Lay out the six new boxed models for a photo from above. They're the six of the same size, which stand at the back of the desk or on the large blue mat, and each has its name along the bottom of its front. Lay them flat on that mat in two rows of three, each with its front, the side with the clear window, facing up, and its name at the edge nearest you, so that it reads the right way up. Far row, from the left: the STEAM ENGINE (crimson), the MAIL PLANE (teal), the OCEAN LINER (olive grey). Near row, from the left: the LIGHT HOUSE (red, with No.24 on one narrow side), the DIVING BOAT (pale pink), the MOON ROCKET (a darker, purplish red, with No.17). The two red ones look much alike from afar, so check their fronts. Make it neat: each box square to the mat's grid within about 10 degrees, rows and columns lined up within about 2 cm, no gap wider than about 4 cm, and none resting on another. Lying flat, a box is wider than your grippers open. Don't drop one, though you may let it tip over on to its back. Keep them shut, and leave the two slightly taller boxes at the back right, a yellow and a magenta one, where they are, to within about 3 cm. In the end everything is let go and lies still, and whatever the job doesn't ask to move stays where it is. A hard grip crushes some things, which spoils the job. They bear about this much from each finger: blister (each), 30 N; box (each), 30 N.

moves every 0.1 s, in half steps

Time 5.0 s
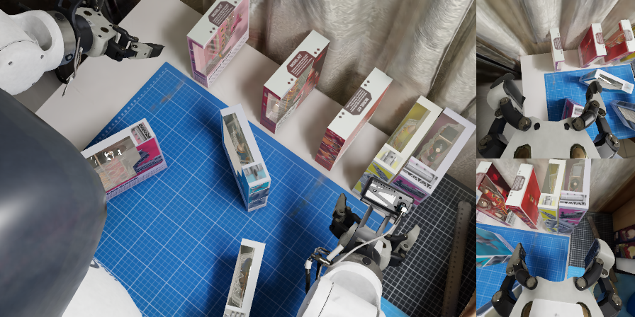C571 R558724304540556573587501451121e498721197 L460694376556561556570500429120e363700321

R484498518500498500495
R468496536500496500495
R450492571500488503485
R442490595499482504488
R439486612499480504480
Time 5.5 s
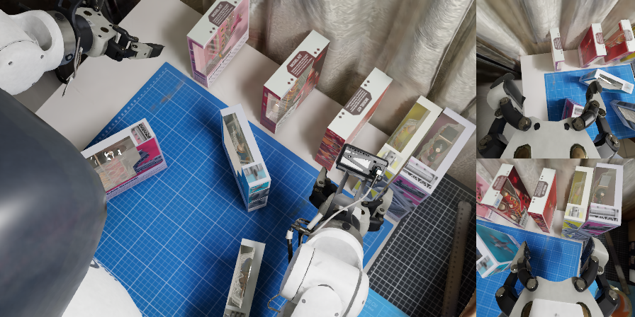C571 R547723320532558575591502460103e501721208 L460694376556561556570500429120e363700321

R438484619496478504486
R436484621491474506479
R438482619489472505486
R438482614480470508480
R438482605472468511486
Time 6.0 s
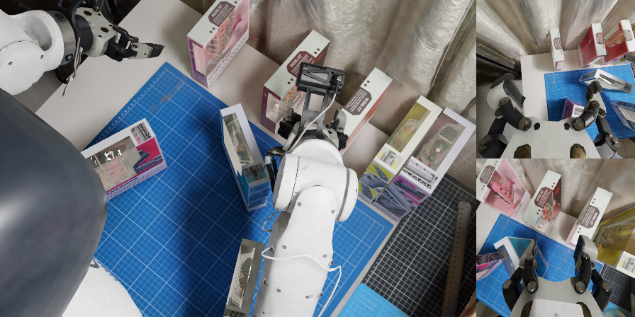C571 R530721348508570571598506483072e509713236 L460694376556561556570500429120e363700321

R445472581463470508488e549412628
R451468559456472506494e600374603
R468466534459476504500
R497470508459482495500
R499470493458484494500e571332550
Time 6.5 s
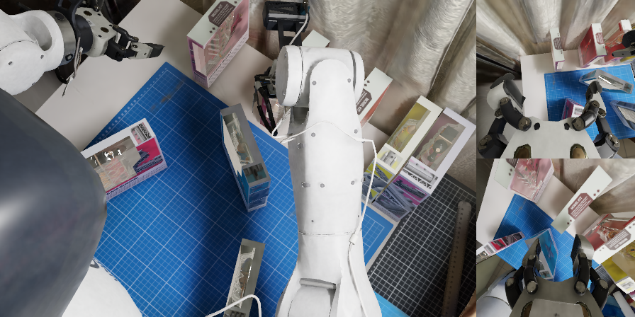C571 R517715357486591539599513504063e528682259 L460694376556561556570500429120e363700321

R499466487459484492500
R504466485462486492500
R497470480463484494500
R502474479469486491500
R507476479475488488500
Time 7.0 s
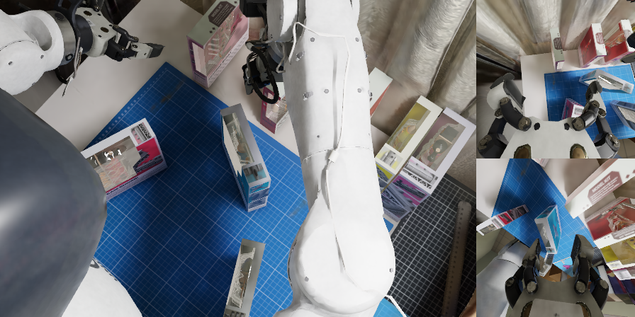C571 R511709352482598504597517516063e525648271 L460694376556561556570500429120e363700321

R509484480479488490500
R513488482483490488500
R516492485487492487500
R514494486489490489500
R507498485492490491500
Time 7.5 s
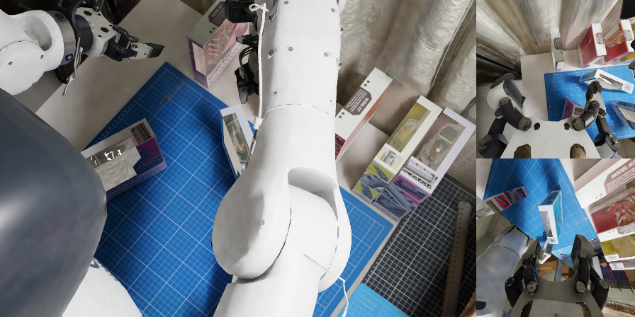C571 R510707347486598491596516524063e510635276 L460694376556561556570500429120e363700321

R509502486492492491500
R495510480496490496500
R489516474499488493500
R484520463510492493500
R482526456520494495500
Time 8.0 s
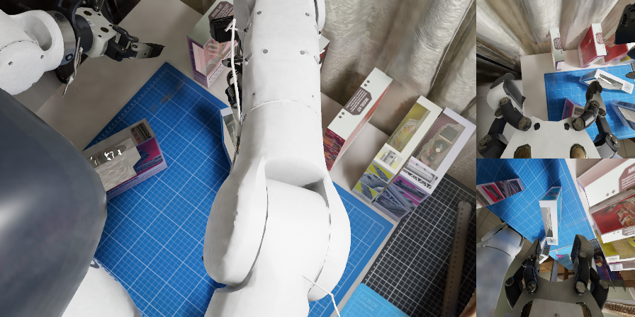C571 R507711343490599492594512531063e508625274 L460694376556561556570500429120e363700321

R487528449524498493500
R485534450527500493500
R489534460520500495500e526462464
R493534473513500496500e533492479
R489520489506500500500
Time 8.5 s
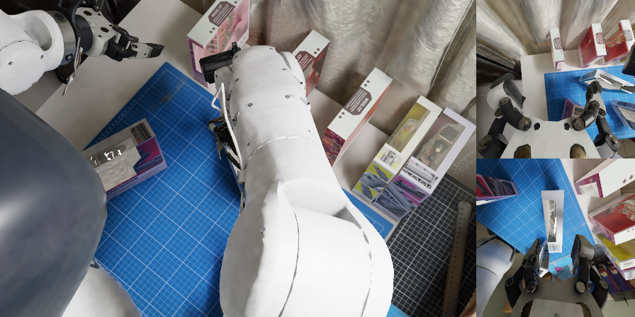C571 R504720334496599513595500532063e512610263 L460694376556561556570500429120e363700321

R493510490
hold
hold
R500520503
R499538504
R500556506
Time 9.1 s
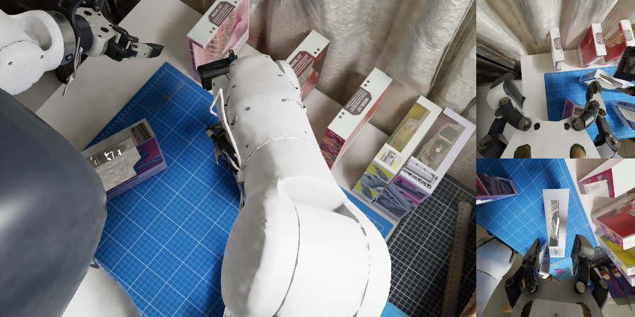C571 R503726334496599513595500533063e513613265 L460694376556561556570500429120e363700321

R500566508e527554522
R497560506e529552516
R490550504
R496526504501500501494
R501508501500500500494
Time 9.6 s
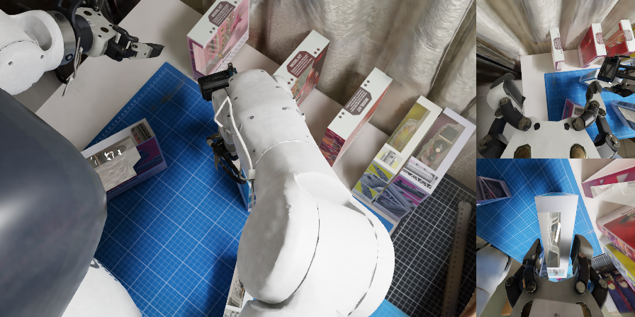C571 R503737335496599513595500533061e516622269 L460694376556561556570500429120e363700321

R504500501500500500487
R501500501500500500487
R501500501500500500487
R501500501500500500487
R501500501500500500489
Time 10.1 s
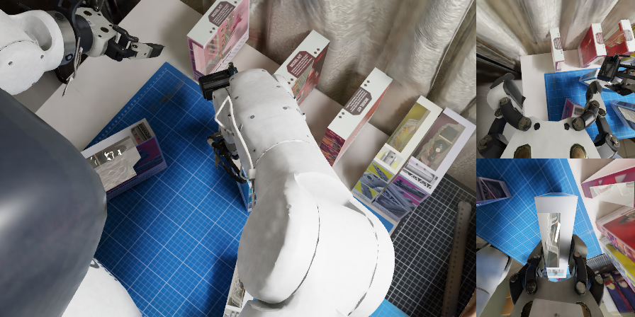C571 R503737335496599513595500533041e516622269 L460694376556561556570500429120e363700321

R501500499500500500493
R501500499500500500494
R500500500500500500494
R500500500500500500504
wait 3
R497482497499496501500
R494466494497492506500
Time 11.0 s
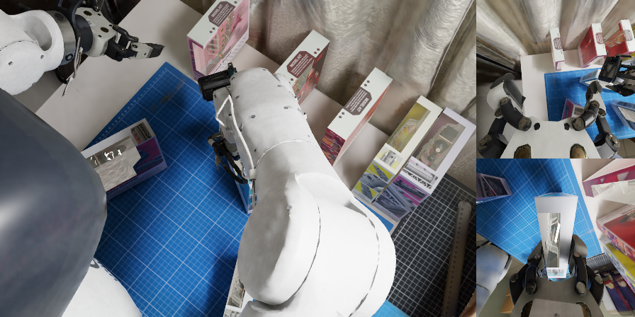C571 R503735334494599511594502535041e517622269 L460694376556561556570500429120e363700321

R483466488493482515500
R473476481487472521500
R471488478484468524500e531530498
R468496478484468527500e531544503
R466502480485472528500
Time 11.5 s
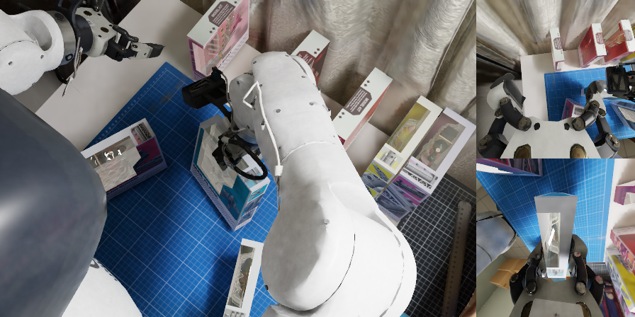C571 R496731327473596493578526557041e522626268 L460694376556561556570500429120e363700321

R469504483487472524500
R473506484488476520500
R473510487488478517500
R476516487490480515500
R477522491491484514500e504558510
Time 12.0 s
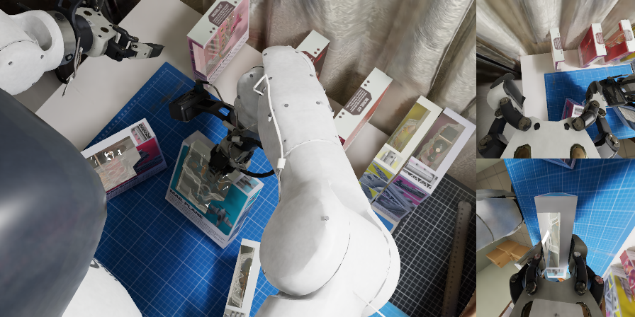C571 R490734322462589475559544568041e522637271 L460694376556561556570500429120e363700321

R485524496494492508500e508552506
R486526500498498507500
R493514501
R497502503
R497498503
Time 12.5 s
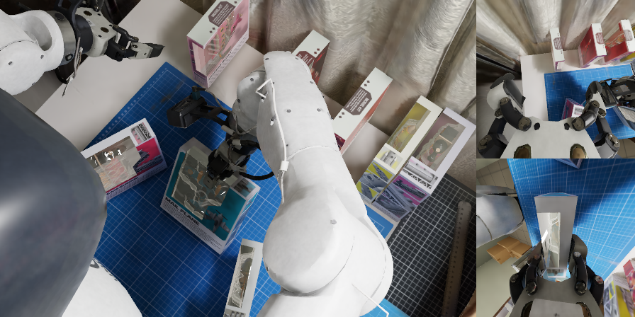C571 R489738322460587473556547569041e523644272 L460694376556561556570500429120e363700321

R497498503
R497498503
R497498503
R497498503
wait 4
R500500500500500500540
R500500500500498500540
R500500500500500500540
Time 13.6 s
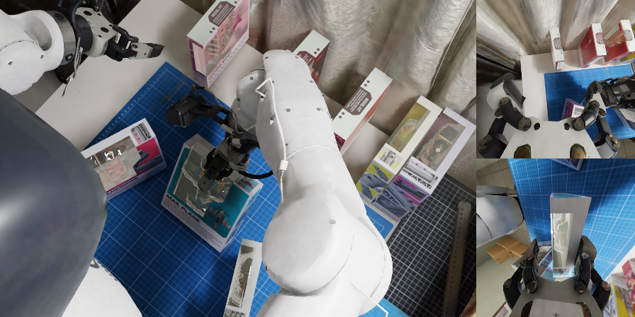C571 R489738322460587473555547569078e523644272 L460694376556561556570500429120e363700321

R500500500499500499534
R501500499499500499521
R500502500500500500509
hold
hold
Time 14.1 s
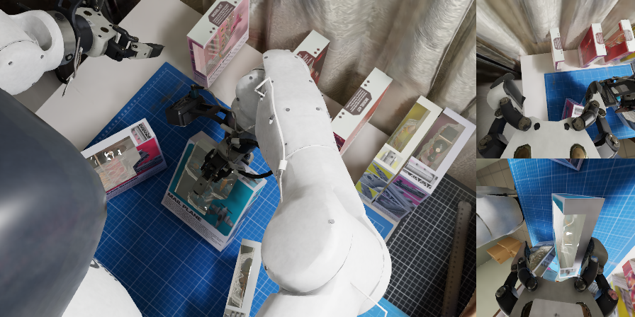C571 R488738322460587472555547569105e522644272 L460694376556561556570500429120e363700321

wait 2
R507484504
R511470511
R515448524
R519434529
R518434502496514490500
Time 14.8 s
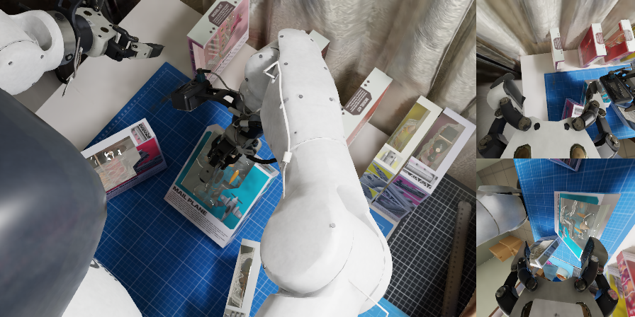C571 R492729325460587471555548568105e522642272 L460694376556561556570500429120e363700321

R517442472489528480500
R519456445486536474494e530424459
R522470434486540472494e528424454
R519476425486540472487
R521480424488542470487
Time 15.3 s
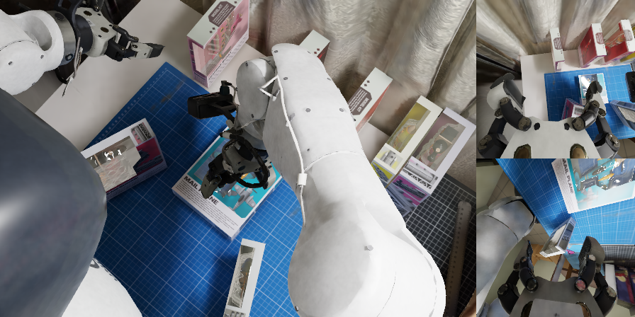C571 R497719310473592473587536534093e528622261 L460694376556561556570500429120e363700321

R519484422491544470487
R518488421493544470487
R518492418493544470487
R520494417493544470487
R517500422495538474487e511468453
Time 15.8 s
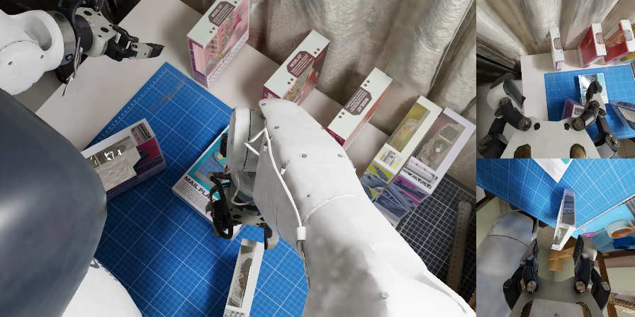C571 R502718290488596475599510492070e528607250 L460694376556561556570500429120e363700321

R515502429496534476491e515480458
R504514449497524486495
R500522466499512493500
R502516482499506496500
R499506493
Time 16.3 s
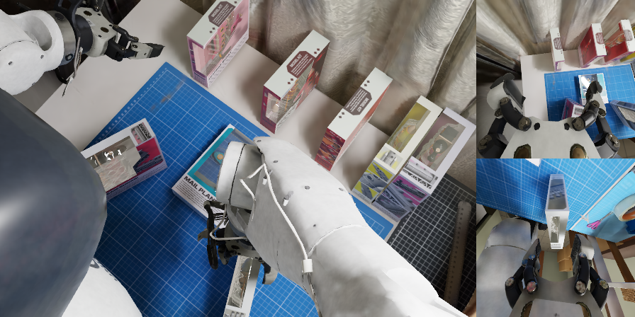C571 R503721281494597475597500476063e531606245 L460694376556561556570500429120e363700321

R499500499
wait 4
R500518494
R502536490
R500556480
R497566477
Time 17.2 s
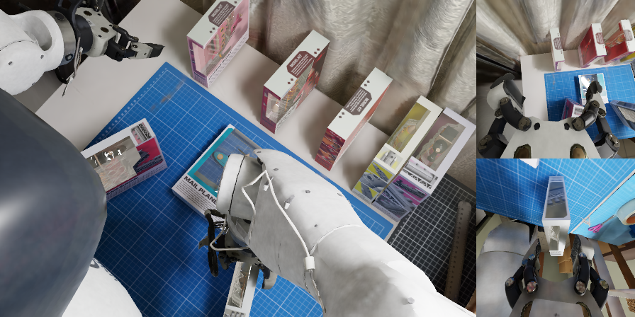C571 R503727280494597476597500476063e532609247 L460694376556561556570500429120e363700321

R495558477
R496546482e521540513
R499526490499502501494e518528504
R496510496499502501494
R500502500500500500487
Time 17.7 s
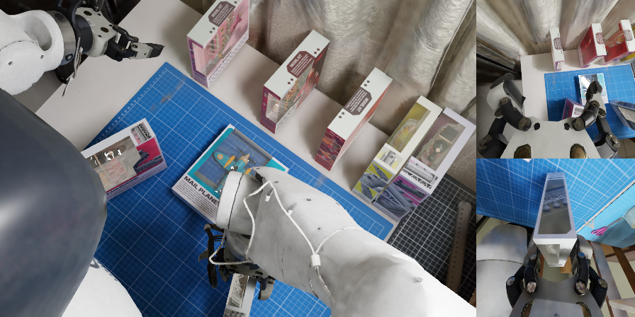C571 R502737276494597475597500475056e535616250 L460694376556561556570500429120e363700321

R500500500500500500487
R500500500500500500487
R500500500500500500487
R500500500500500500490
R500500500500500500493
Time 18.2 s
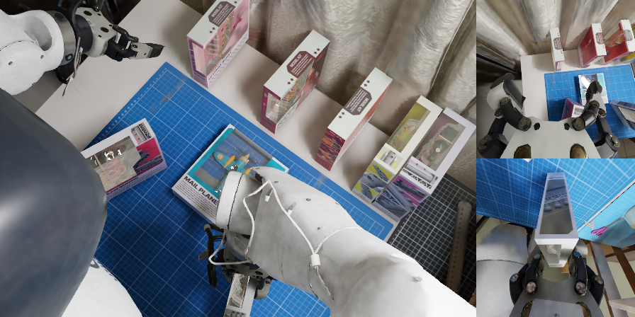C571 R502737276494597475597499475041e535615250 L460694376556561556570500429120e363700321

R500500500500500500494
R500500500500500500494
R500500500500500500504
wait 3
R503484503500494503500
R504468507499488504500
R515470519497476508500
R522478529498464513500
R531488532497456514500
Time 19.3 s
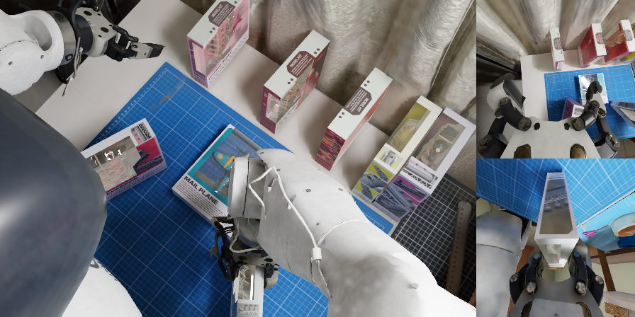C571 R505731279492595471600508498041e534614250 L460694376556561556570500429120e363700321

R532492533496450518500e508526514
R532498533493448518500e514538517
R528502534493448521500
R526504533494452520500
R526504530496456515500
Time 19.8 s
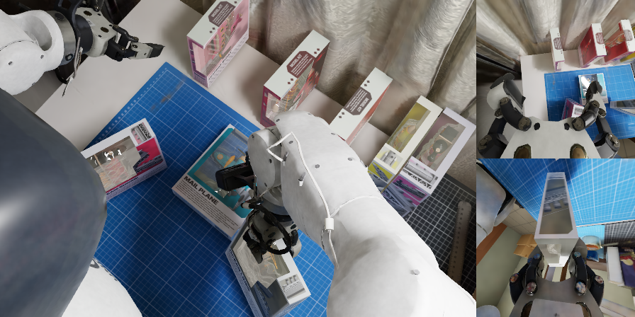C571 R512730286491592461588526540041e535621254 L460694376556561556570500429120e363700321

R524506527497460514500
R519506526496464513500
R518508521494468511500
R515512521496470510500
R514516517497476508500e477512525
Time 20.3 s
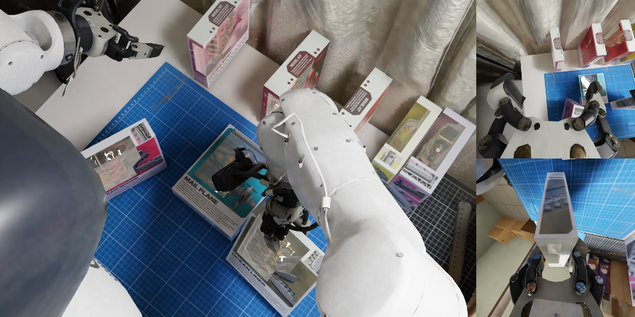C571 R518732292494589455565538566041e534629260 L460694376556561556570500429120e363700321

R511518514498480507500e477510525
R513520510499486501500
R508524506499492501500
R503516503
R501506501
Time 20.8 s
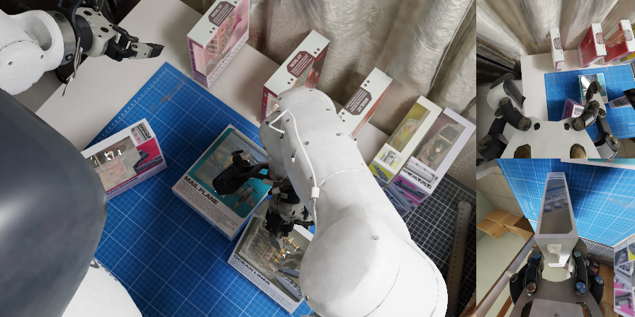C571 R519737294495588453557541571041e531632264 L460694376556561556570500429120e363700321

hold
hold
hold
R501500501500498500540
R501500501500500500540
R500500500500500500540
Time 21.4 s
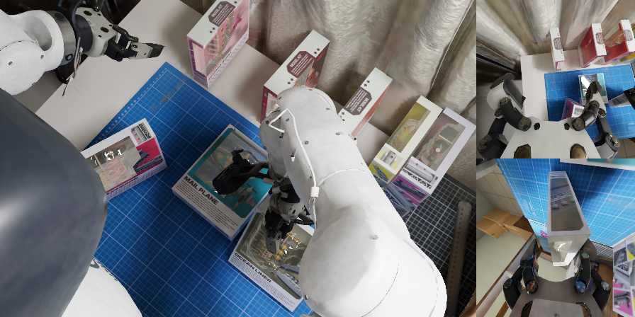C571 R519737294496588453557541571071e531632264 L460694376556561556570500429120e363700321

R501500499500500500534
R501500499500500500521
R500500500500500500509
hold
hold
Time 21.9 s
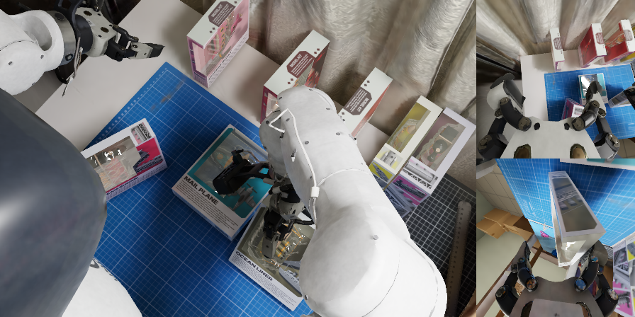C571 R519737294496588453557541571105e531632264 L460694376556561556570500429120e362698323

hold
R504482504 L499506487496502507492
R510466510 L498514475488502514492
R515442521501502499500 L502506473481504524476e480406589
R519426529 L505500479478506529480e467338624
R521444533510526493500 L493492498484504535468
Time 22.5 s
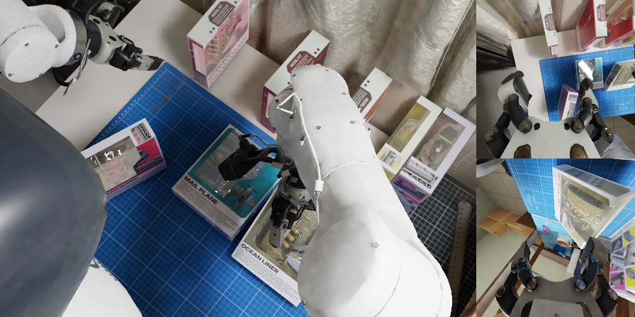C571 R522725298494589454561540569105e530627262 L460697368545579541567500426091e361680338

R519470534517548486500 L496490499483504534478
R522488529516556485500e497468486 L500488500483504531476
R519498526516558485500e496472487 L499488501481504529486
R524504524516558482500 L499488499478504532493
R521504524516558485500 L501486499478504535500e559370523
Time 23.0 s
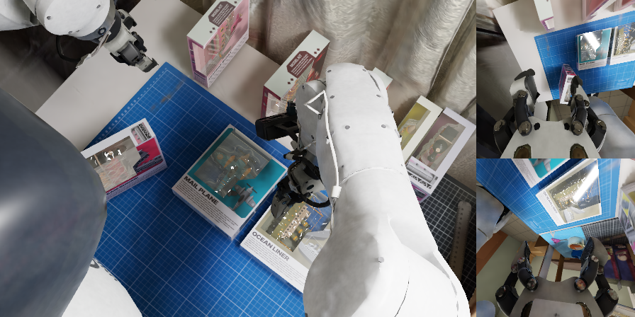C571 R527724306488596473593520531105e531620258 L460697363520596518562501422063e370647351

R519504523517558486500 L504484499478506538500
R519506523519558485500 L501486499475506541500
R521508524516558485500 L500490494474506542500
R519508526516558485500e520500480 L497492494474506542500
R521508527516558485500e524506479 L493506482475506541500
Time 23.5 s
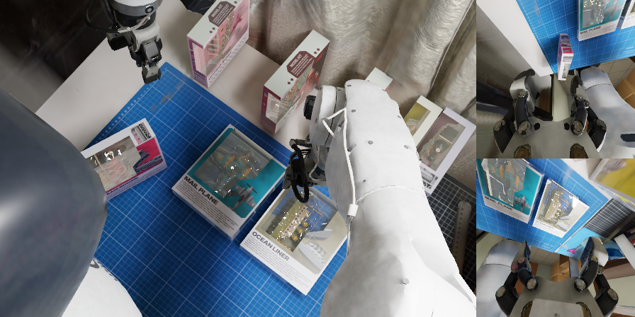C571 R533726313495600494597504478105e534618253 L460696357484598488555498416063e393619349

R512508530517556489500 L488520473478506541500
R517508531516552487500 L477554453491506520500
R521508533513548487500 L467578446508504500500
R521508536509532494500 L461584432507504490500e466492502
R522504537506516497500e508528511 L467582437507504485500e463498505
